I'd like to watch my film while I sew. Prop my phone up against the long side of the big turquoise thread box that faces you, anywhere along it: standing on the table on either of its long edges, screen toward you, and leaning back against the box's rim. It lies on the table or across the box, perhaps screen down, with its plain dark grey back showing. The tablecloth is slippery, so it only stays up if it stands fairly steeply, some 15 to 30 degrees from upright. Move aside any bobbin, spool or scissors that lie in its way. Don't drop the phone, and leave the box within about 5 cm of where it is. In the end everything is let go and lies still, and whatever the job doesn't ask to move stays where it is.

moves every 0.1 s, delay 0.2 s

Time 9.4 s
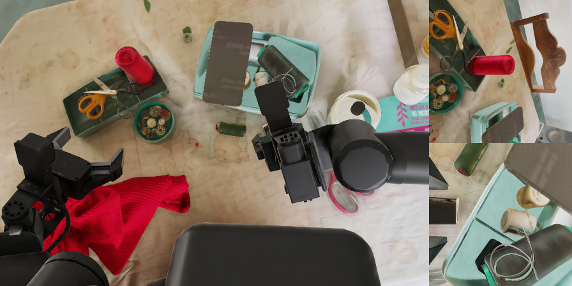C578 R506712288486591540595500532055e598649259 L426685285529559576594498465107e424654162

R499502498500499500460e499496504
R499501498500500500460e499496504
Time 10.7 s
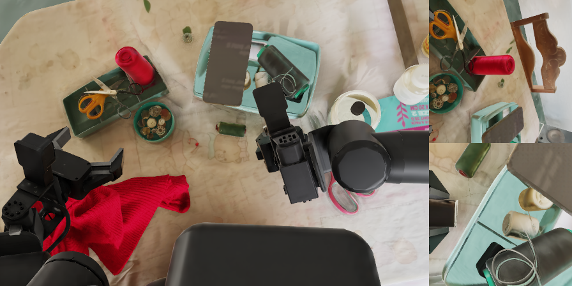C578 R506711287486591539594500533033e598647260 L426685285529559576594498465107e424654162

R515485478
R519492471
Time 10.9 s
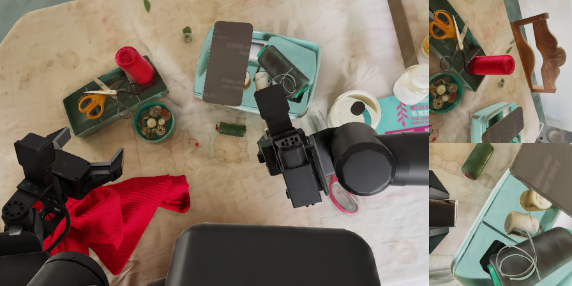C578 R508707284486591539594500533033e600646259 L426685285529559576594498465107e424654162

R518505469e517499484
R515513474e512501486
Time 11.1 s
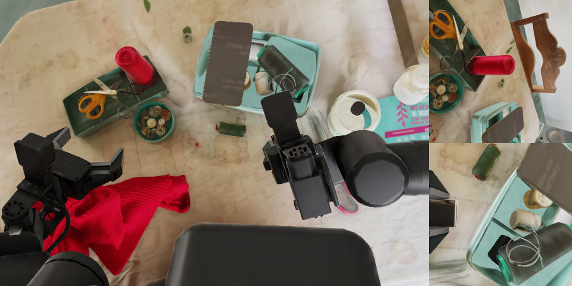C578 R511705279486590541594500533033e604646257 L426685285529559576594498465107e424654162

R509516484
R505516491
